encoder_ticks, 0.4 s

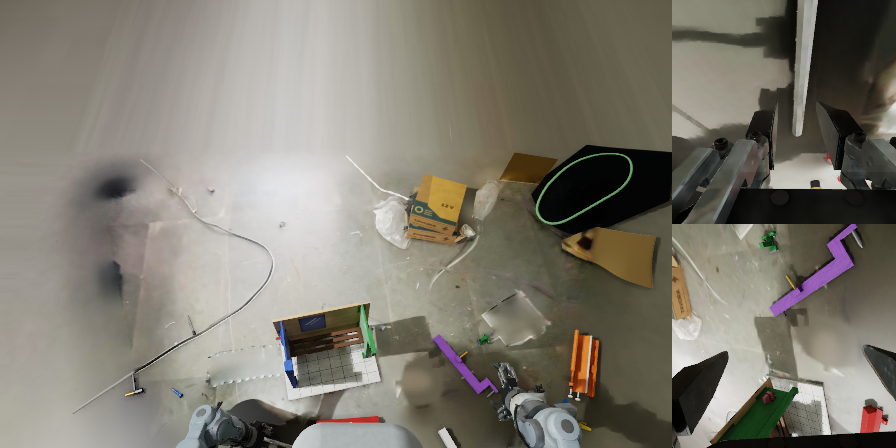R joints -110 51 58 121 143 -4 51, 300 -382 253, 51 15 -85, -86 0 -51, 101. L joints 88 -57 -23 -90 -141 21 -62, 163 218 27, -8 -48 -88, 96 -26 6, 30. Camera 41 14 1564, 50 2 -87, 1 -100 -2
793,2626,2703,3430,3670,1997,2629,101,3045,1398,1789,1029,448,2286,1342,30

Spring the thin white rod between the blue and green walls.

793,2626,2703,3430,3670,1997,2629,101,3033,1384,1803,1049,463,2290,1356,30
